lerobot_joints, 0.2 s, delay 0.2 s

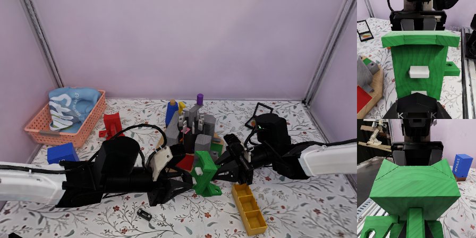R joints 37 94 44 25 -71 -22, 194 -61 186, -31 94 -13, 95 31 -1, 14. L joints -61 81 43 15 9 3, 175 7 183, 27 -88 -38, -95 -30 1, 44. Camera -171 12 679, 76 2 -65, 2 -100 0
{"right_j1.pos": 37.0, "right_j2.pos": 93.9, "right_j3.pos": 43.9, "right_j4.pos": 25.4, "right_j5.pos": -71.5, "right_j6.pos": -21.6, "right_grip.pos": 15, "left_j1.pos": -61.5, "left_j2.pos": 81.4, "left_j3.pos": 42.5, "left_j4.pos": 14.7, "left_j5.pos": 9.0, "left_j6.pos": 3.0, "left_grip.pos": 46}

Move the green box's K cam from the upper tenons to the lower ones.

{"right_j1.pos": 37.0, "right_j2.pos": 93.8, "right_j3.pos": 44.0, "right_j4.pos": 25.0, "right_j5.pos": -71.4, "right_j6.pos": -21.8, "right_grip.pos": 0, "left_j1.pos": -61.6, "left_j2.pos": 82.8, "left_j3.pos": 43.0, "left_j4.pos": 15.7, "left_j5.pos": 9.4, "left_j6.pos": 3.0, "left_grip.pos": 0}
